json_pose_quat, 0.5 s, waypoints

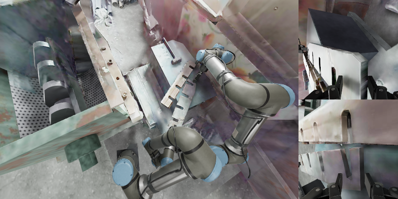R 586 -380 39, -50 40 -77, 53 -56 -64, 45. L 191 -127 -25, 69 -47 -54, -47 27 -84, 49. Camera 219 144 895, 26 -9 -96, -12 -99 6
{"right": {"position": [0.586, -0.380, 0.039], "rotation": [0.299, -0.868, -0.362, 0.161], "gripper": 0.045}, "left": {"position": [0.191, -0.127, -0.025], "rotation": [0.213, -0.429, 0.766, -0.428], "gripper": 0.049}}

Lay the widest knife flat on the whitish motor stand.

{"right": {"gripper": 0.044}, "left": {"position": [0.191, -0.128, -0.024], "rotation": [0.214, -0.429, 0.765, -0.430], "gripper": 0.001}}
